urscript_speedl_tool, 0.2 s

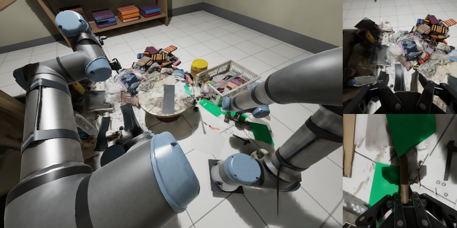R 457 771 488, -1 100 0, -50 0 -87, 26. L -352 387 543, -19 88 44, 92 1 39, 88. Camera 578, -3 82 57, 100 4 0

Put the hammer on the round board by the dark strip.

speedl(in_tool([0.000, 0.000, -0.048, 0.00, 0.00, 0.00]), a=5) # right
rq_move(254) # right
speedl(in_tool([0.000, 0.000, 0.000, 0.00, 0.00, 0.00]), a=5) # left
rq_move(0) # left
